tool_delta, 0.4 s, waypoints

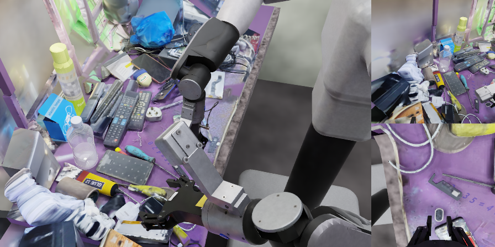R 11 785 604, -2 100 -5, -91 0 41, 26. L -49 528 302, -64 59 49, 60 -1 80, 70. Camera 818, 0 74 68, 100 1 0

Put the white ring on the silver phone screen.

R497501522501500499499
